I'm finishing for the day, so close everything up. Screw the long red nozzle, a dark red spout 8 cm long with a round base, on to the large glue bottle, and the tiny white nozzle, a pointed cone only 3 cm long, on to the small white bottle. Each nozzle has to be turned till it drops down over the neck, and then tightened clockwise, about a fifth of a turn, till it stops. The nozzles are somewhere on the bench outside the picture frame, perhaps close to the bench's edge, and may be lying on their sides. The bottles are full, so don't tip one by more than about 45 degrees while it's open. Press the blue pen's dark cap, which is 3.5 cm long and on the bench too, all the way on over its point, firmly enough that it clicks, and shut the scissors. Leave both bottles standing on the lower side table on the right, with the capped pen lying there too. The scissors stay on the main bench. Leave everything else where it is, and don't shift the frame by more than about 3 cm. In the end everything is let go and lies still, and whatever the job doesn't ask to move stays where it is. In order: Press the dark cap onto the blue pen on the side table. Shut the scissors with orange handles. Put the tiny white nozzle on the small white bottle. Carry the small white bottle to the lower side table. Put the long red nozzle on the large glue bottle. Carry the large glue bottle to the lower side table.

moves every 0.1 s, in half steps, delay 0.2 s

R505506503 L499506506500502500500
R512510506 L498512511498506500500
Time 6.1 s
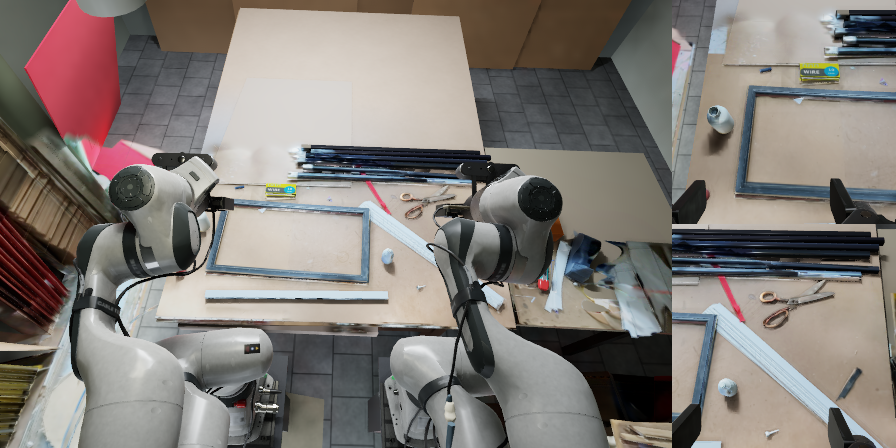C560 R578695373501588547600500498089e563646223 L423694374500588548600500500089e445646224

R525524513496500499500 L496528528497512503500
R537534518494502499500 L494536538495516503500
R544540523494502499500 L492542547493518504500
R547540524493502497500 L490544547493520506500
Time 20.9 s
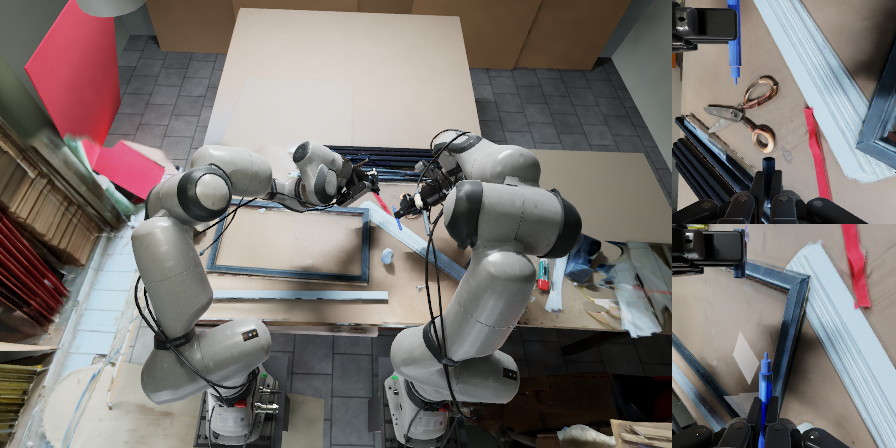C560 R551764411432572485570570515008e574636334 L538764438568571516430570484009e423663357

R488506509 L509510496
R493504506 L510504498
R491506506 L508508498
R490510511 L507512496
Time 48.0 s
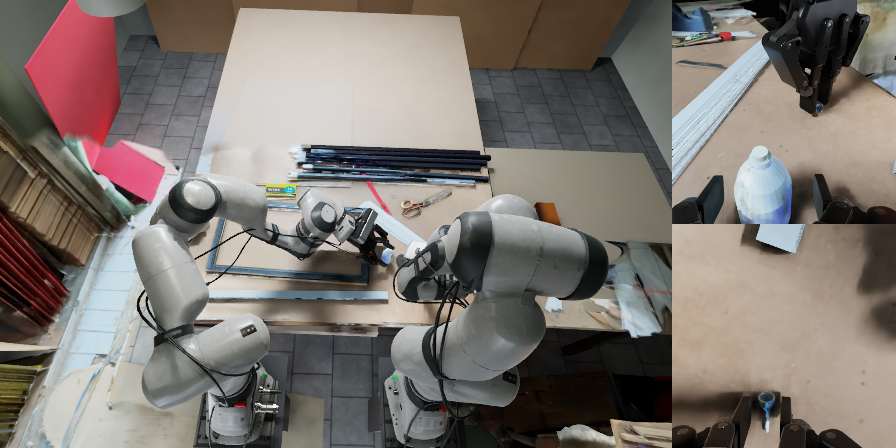C560 R573789360500600500469500595025e568623311 L550785384581547465460500408068e413686362

hold
hold
R500502500
R500506500
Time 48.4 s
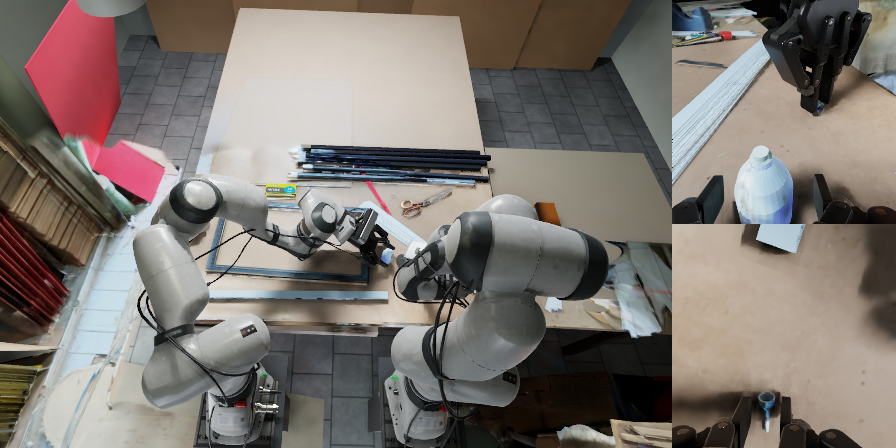C560 R573789360500600500469500595025e568623311 L550785384581547465460500408068e413686362

R500508500
R499510502
R499510502
R499510502
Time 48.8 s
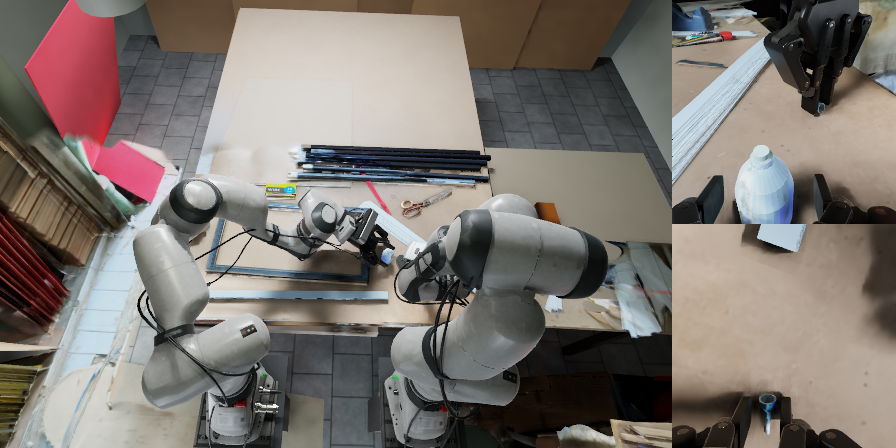C560 R573790360500600500469500595025e569623312 L550785384581547465460500408068e413686362

R500510500
R500508500
R500500500
hold
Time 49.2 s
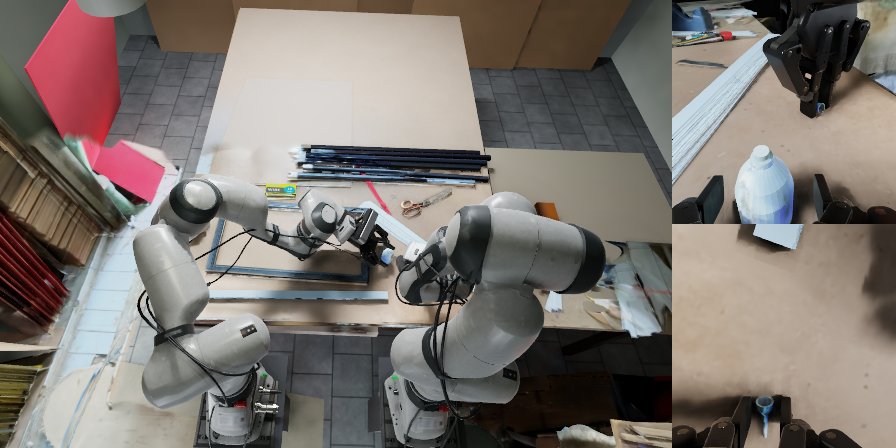C560 R573791360501600500469500595025e569624314 L550785384581547465460500408068e413686362

hold
hold
hold
hold
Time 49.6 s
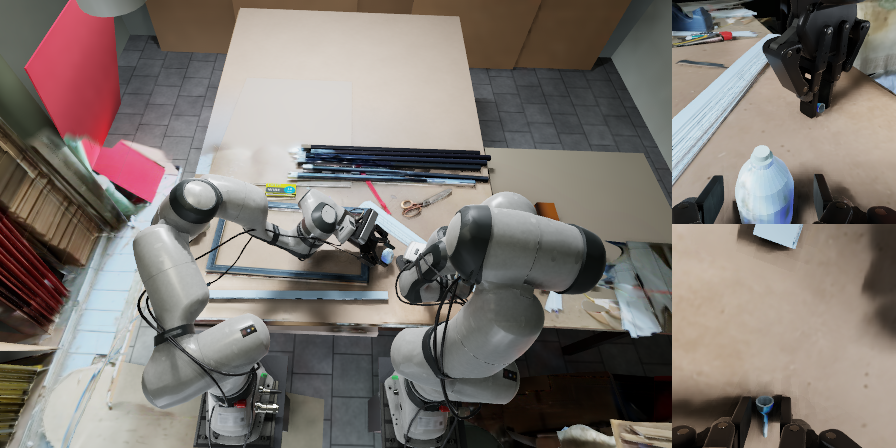C560 R573791360500600500469500595025e569624314 L550785384581547465460500408068e413686362

hold
hold
R500500500500500500475 L500500500500500500460
R500498500500500500475 L500500500500500500460
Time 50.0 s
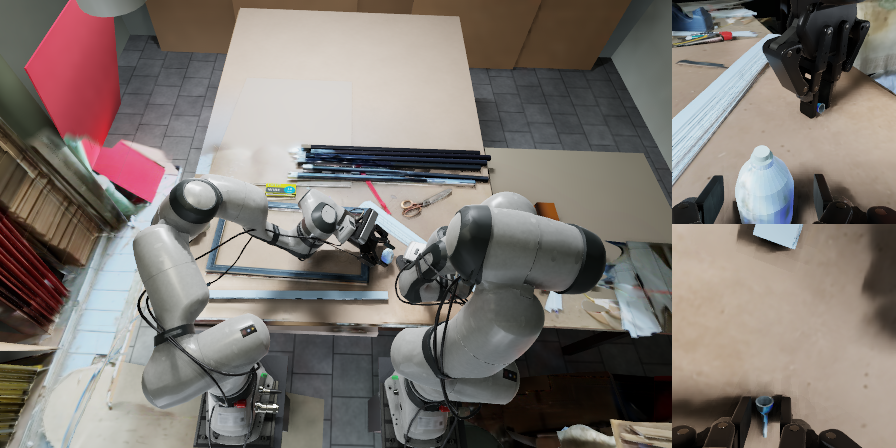C560 R573791360500600500469500595025e569624314 L550785384581547465460500408068e413686362

R500498500500500500478 L500500500500500500460
R500500500500500500488 L500500500500500500460
R500500500500500500488 L500500500500500500460
R500500500500500500488 L500500500500500500462
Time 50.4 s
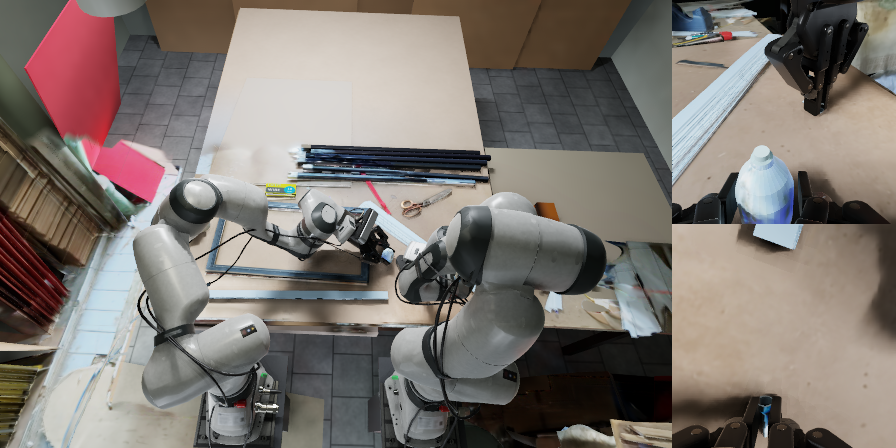C560 R573791360500600500469500595012e569624314 L550785384581547465460500408038e413686362

L500500500500500500463
L500500500500500500463
hold
hold
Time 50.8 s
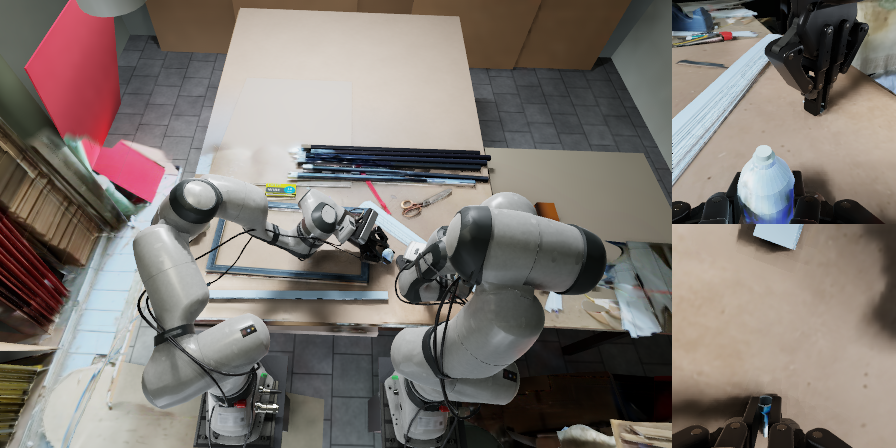C560 R573791360500600500469500595012e569623312 L550785384581547465460500408037e413686362

R500488500 L500494500
R500476500 L500488500
R500456500498502499490 L500470500
R496446501493506497490 L498458499
R489452507487512495490 L488446501500496502490
R486464511480518492490 L481444505500494500490
